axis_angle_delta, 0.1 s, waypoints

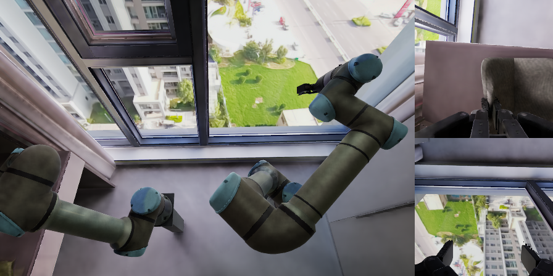R 375 -379 447, 49 -2 -87, 2 100 -1, 88. L 143 971 89, 36 3 -93, -93 -10 -36, 9. Camera -195 44 1106, 49 1 -87, -2 -100 -2

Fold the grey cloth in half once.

left position: -1.5 -0.4 0.3; rotation: 0.08 -1.00 0.00 6.1; gripper: 0.0
